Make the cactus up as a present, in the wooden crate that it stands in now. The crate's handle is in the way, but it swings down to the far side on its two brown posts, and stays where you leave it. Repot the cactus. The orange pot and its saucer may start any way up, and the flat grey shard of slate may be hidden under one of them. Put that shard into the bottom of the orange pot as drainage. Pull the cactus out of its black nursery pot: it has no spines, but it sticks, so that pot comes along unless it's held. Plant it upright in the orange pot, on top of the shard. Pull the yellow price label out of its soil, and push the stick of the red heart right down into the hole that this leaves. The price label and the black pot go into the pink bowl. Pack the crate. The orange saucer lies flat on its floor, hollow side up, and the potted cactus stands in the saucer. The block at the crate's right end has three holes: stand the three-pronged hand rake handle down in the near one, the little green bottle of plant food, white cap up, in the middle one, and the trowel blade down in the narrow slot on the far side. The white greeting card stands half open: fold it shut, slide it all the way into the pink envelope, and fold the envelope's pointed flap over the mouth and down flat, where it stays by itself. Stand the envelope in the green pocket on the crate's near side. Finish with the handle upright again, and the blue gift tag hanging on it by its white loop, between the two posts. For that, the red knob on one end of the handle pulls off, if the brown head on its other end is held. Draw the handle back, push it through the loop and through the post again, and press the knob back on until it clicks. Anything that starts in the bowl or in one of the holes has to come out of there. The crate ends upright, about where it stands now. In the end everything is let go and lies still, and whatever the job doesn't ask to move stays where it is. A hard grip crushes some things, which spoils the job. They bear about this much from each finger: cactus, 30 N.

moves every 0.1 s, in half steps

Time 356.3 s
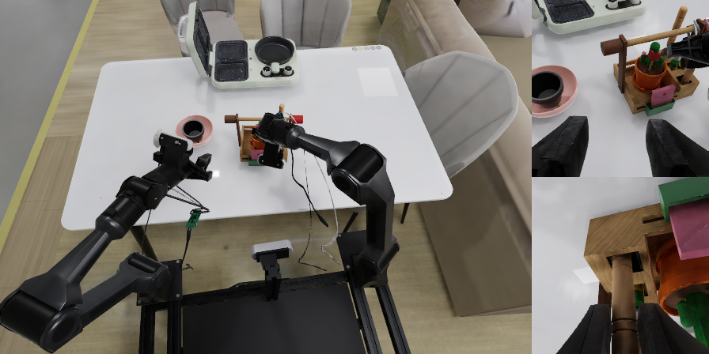C561 R509699398516587547404502528016 L453665365531553579593502462038

R498522502
R500524502
R500520502
R500518502
R498518502
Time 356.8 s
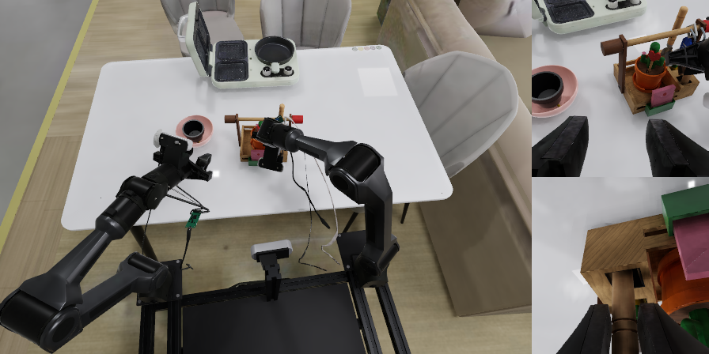C561 R509703398515587547404502527016 L453665365531553579593502462038

R498518502
R500516500
R500508500
hold
hold
